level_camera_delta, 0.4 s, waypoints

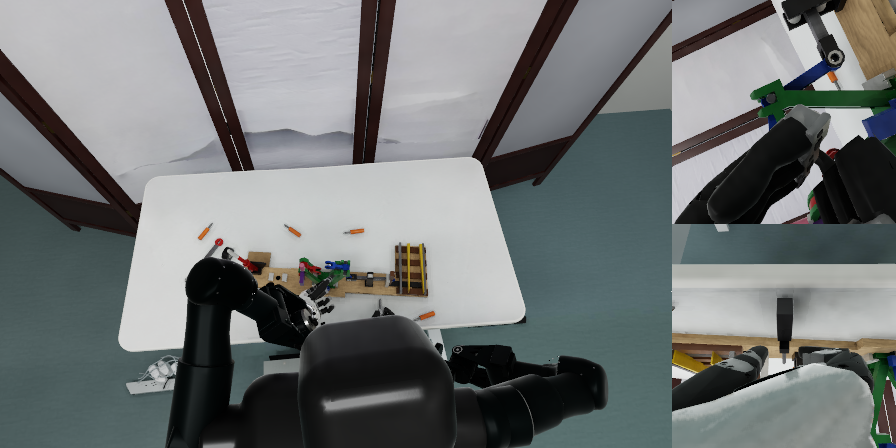R 127 1104 294, -4 72 70, -100 1 -6, 25, tips -18 139 186, -14 180 189, -25 143 149, -46 148 144, -68 151 138. L -20 1018 376, 42 10 90, -40 91 9, 21, tips 44 121 189, 45 182 194, 49 130 149, 69 135 140, 89 138 130. Camera 1143, 0 88 47, 100 0 0

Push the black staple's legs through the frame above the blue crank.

R499517503500500500497t500500500i500500500m500500500 L500500500500500500506t500500500i500500500
